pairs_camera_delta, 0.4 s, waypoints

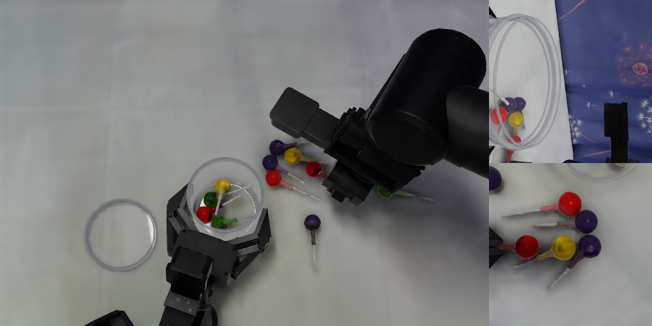R 136 30 873, -7 25 97, 53 -81 25, 3. L -20 43 834, 32 -84 44, 94 32 -9, 99. Camera 862, 0 -29 -96

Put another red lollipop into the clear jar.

R: position x=+1 y=-19 z=-58 rotation rx=+5.0 ry=-7.1 rz=+2.2 grip=-3 | L: position x=+0 y=+0 z=+0 grip=-19
